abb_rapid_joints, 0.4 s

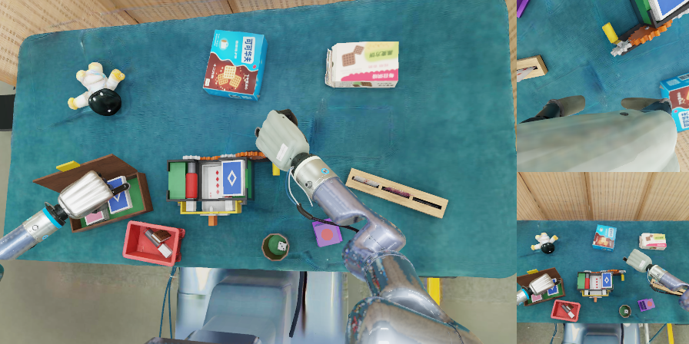R joints 79 -58 -18 -92 -73 46 -18, 481 -175 189, 15 -7 -99, 52 85 2, 44, tips -7 94 120, -20 138 141, -25 92 89, -46 87 89, -60 89 72. L joints -5 -86 -64 -72 26 -40 126, 363 286 88, -23 -25 -94, 59 -80 7, 60, tips 30 88 123, 48 146 135, 43 85 81, 56 87 66, 71 88 55. Camera 342 -253 906, 10 19 -98, 1 -98 -19
T_ROB_R: MoveAbsJ [78.6,-58.1,-17.9,-91.9,-73.4,46.1,-17.9], vmax, fine, tool0;
T_ROB_R: g_MoveTo 43.7;
T_ROB_R: Set_thumb [-6.9,93.8,120.3];
T_ROB_R: Set_index [-19.7,137.8,140.5];
T_ROB_R: Set_middle [-25.0,91.5,89.2];
T_ROB_R: Set_ring [-45.7,87.1,88.7];
T_ROB_R: Set_little [-59.6,88.8,71.6];
T_ROB_L: MoveAbsJ [-5.4,-86.0,-63.7,-71.6,26.2,-40.4,125.8], vmax, fine, tool0;
T_ROB_L: g_MoveTo 60.3;
T_ROB_L: Set_thumb [29.9,88.1,123.3];
T_ROB_L: Set_index [47.6,145.8,135.1];
T_ROB_L: Set_middle [43.3,85.2,81.3];
T_ROB_L: Set_ring [55.8,87.1,66.1];
T_ROB_L: Set_little [71.4,87.6,55.4];

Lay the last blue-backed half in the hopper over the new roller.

T_ROB_R: g_MoveTo 41.3;
T_ROB_R: Set_thumb [-7.0,93.7,120.4];
T_ROB_R: Set_index [-19.7,137.9,140.5];
T_ROB_R: Set_middle [-25.0,91.5,89.1];
T_ROB_L: MoveAbsJ [-17.5,-76.2,-59.3,-84.6,27.3,-29.5,113.0], vmax, fine, tool0;
T_ROB_L: g_MoveTo 42.4;
T_ROB_L: Set_thumb [30.0,88.0,123.4];
